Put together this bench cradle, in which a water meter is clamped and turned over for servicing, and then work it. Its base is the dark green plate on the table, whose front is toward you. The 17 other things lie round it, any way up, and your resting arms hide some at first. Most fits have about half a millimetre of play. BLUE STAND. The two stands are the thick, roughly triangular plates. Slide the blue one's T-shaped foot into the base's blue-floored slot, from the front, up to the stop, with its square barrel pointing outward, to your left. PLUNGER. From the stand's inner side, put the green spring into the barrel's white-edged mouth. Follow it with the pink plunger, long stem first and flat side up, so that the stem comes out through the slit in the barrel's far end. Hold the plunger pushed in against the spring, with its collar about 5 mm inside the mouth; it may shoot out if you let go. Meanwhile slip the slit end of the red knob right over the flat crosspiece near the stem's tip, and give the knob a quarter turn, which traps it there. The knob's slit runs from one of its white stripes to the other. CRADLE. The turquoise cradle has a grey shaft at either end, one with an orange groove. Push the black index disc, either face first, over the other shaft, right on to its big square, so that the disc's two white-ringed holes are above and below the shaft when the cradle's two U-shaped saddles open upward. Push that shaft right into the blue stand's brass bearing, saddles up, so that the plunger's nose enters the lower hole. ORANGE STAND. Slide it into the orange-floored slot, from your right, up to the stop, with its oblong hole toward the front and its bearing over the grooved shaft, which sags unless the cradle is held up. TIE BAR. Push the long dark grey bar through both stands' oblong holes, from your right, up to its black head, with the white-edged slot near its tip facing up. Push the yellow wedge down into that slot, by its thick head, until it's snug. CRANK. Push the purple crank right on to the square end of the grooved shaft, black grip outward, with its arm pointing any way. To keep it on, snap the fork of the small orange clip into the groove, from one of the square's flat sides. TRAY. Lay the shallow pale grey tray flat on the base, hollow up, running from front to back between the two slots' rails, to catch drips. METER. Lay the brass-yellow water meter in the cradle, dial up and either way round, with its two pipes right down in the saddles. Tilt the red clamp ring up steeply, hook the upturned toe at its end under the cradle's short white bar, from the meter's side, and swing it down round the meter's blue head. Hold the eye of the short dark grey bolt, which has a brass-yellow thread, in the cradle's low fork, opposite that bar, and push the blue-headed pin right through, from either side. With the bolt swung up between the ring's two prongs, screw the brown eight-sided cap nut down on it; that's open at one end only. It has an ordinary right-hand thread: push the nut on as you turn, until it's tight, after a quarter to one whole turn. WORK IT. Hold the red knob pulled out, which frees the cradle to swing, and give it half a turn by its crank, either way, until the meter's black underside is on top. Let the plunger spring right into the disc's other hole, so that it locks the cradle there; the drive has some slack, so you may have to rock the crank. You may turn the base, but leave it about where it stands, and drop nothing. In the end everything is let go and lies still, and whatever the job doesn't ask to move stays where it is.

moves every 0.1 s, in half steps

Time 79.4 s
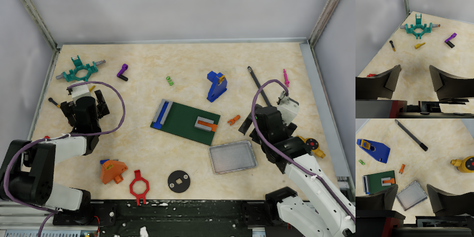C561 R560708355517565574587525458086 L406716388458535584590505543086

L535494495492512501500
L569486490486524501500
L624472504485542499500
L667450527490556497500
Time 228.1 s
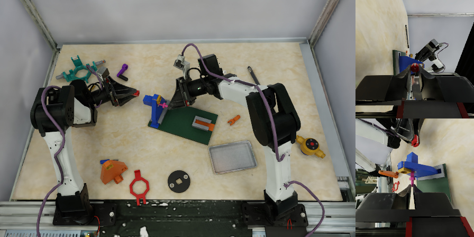C561 R483713382407537499526567569007 L454714400591502541502400500022

R471504513
R473504513
R475504512
R476504511
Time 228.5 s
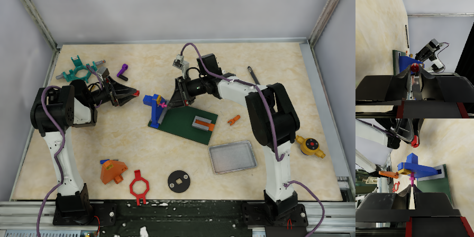C561 R483713382407538499527568569007 L454714400591502541502400500022

R476506511
R476504511
R500500500500500500495
R500500500500500500495
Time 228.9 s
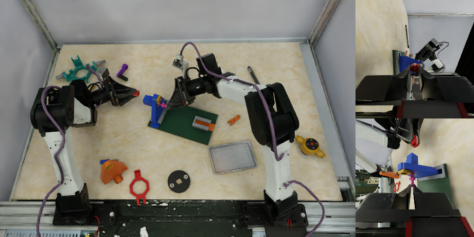C561 R482713382407538498527569567007 L454714400591502541502400500022

R500500500
R502498499
R504496499
R504496499
R508498499504498499495 L494502496
R515500501506496498495 L488502492499500498490
R517498504511496496495 L487502490
R518498508516498496495 L486504486
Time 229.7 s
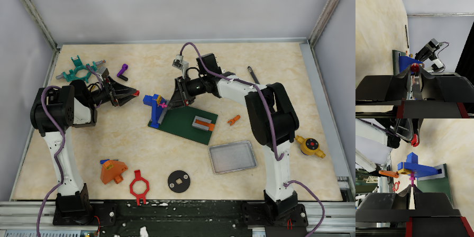C561 R483713382408538498526568569007 L453714400591501541501400500022

R514498508525498492495 L483506485497502497490
R511498506530500488495 L483508483
R510496505535502486495 L483510483
R513494506539504485495 L485514482
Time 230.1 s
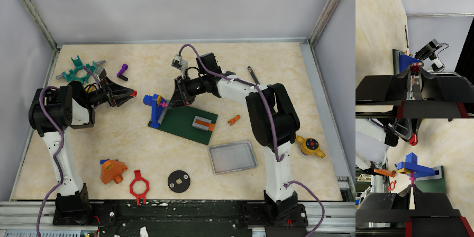C561 R483713383409541501527559576007 L451713399591500542501400499022

R512496504541502484495 L488514485495504498490
R513496506541502484495 L493514488495502498490
R511496506542502486495 L496516489495502498490
R511496506542502486495 L498516488493502498490
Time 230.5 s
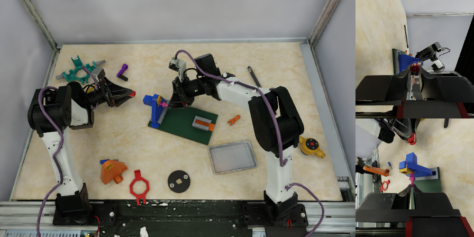C561 R483713383412547507531545584007 L450713399591500541500400498022

R511496506542502486495 L496518489493502498490
R512496508542502486495 L496516491493502498490
R512494508542502488495 L496510495
R512494508542502488495 L499504498
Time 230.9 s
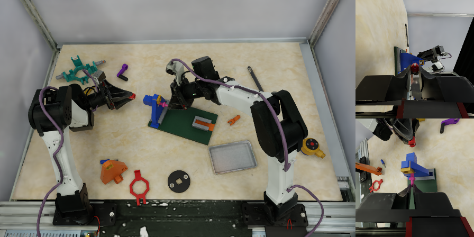C561 R483713383414550514532531589007 L450715398591500541500400501022

R512494508542502488495
R510492509542502488495
R510492509542502488495
R510492509542502488495
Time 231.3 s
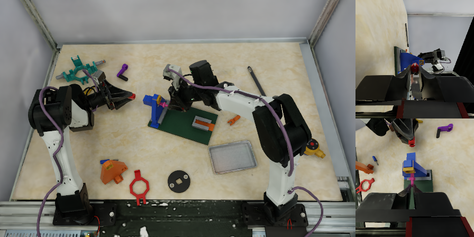C561 R483713382417552522533513593007 L450715398591500540500400501022

R510492505537502490495
R508494499531502492495
R509494495523502493495
R509494496518502495495
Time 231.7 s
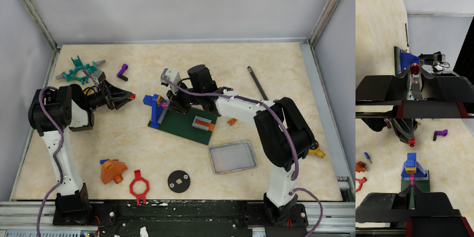C561 R483713382420552529534501594007 L450715398591500540500400501022

R510494498512500498495
R508494499510500498495
R508494499508500499495
R507494497508500499495
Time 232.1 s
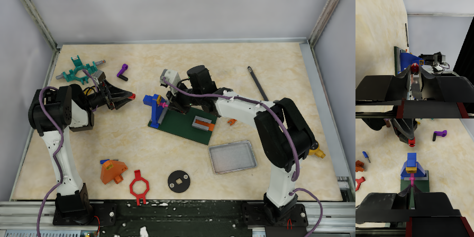C561 R483713382420552529534499594007 L450715398591500540500400501022

R507494497506500500495
R507494497
R504494499
R502494499
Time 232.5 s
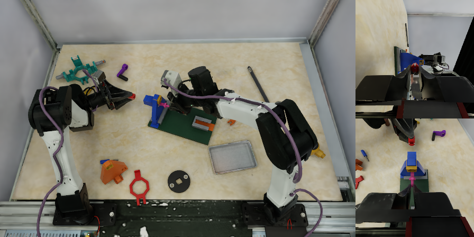C561 R484713382421553531534496594007 L450715398591500540500400501022

R500496500
R498496501
R499496503
R497496503
R497496503
R496496501
R496496501
R499496503
R499496503
R498496501
R498496501
R498496501
R498496501
R498496501
R498496501
R498496501
R494496502
R489496504
R489494504
R491494504
R491496504
R491496504
R491494504
R491496504
R491496504
R491496504
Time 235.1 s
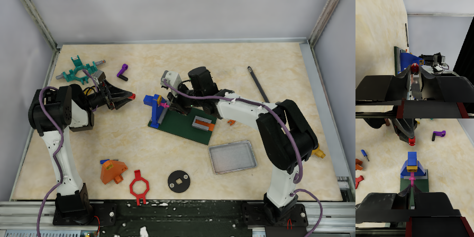C561 R484712381421552531534496594007 L450715398591500540500400501022

R493496505
R493496505
R493496505
R495496504
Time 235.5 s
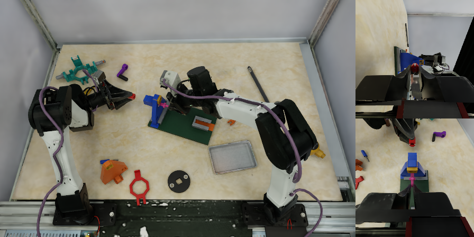C561 R483712382421552531534496594007 L450715398591500540500400501022

R499496503
R501496502
R501496502
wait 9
R495498504
R492498507
R486498508
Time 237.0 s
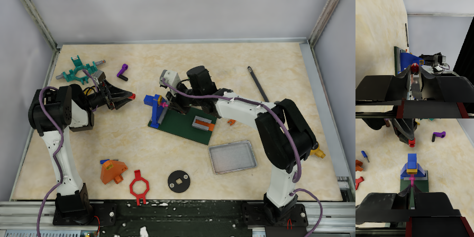C561 R483712382421553531534496594007 L450715398591500540500400501022

R480500510
R480502510
R479500508
R481500507
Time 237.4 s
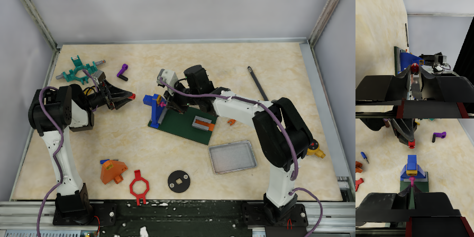C561 R481712383421553531534497594007 L450715398591500540500400501022

R481498507
R483502506
R481502507
R478502509
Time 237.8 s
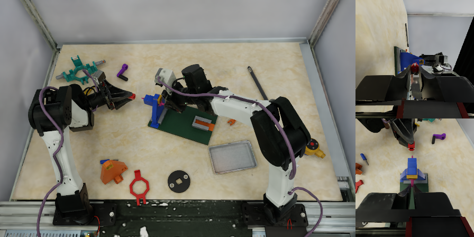C561 R479712384421553531534496594007 L450715398591500540500400501022

R477500507
R481500505
R486500503
R488498502
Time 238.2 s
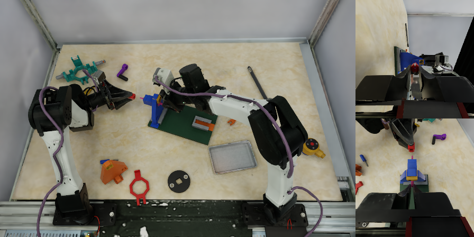C561 R478713384421553531535497594007 L450715398591500540500400501022

R491498504
R491498504
R491498504
R490498502
R491498504
R500500500500500500495
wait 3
R496498501503500501495
R493496503504498505494
R491494504504498505495
R486494503507498506495
R486494503507498506495
R484494502507498506495
R486494501505498507494
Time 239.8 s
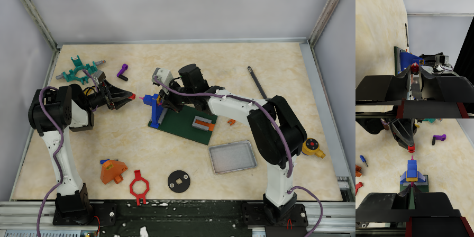C561 R477713384421553531535497594007 L450715398591500540500400501022

R487494501505498507495
R489494500505498507495
R489494500505498507495
R489494500505498507495
R490494502505498507495
